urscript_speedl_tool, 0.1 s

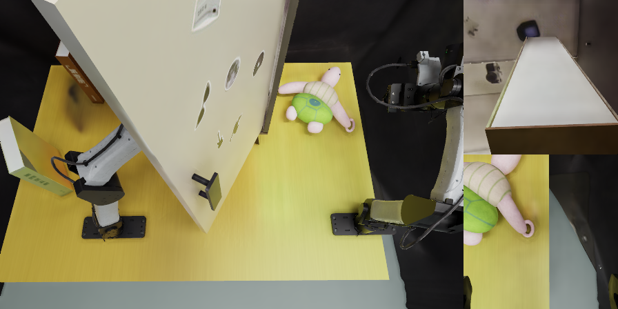R 451 708 437, -3 88 48, 100 2 2, 98. L -30 449 477, 15 -11 98, 99 -1 -15, 35. Camera 1014, -1 93 37, 100 1 0

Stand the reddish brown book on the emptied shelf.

speedl(in_tool([0.000, 0.000, 0.000, 0.00, 0.00, 0.00]), a=5) # right
rq_move(0) # right
speedl(in_tool([-0.034, 0.000, -0.005, -0.04, -0.05, 0.07]), a=5) # left
rq_move(255) # left
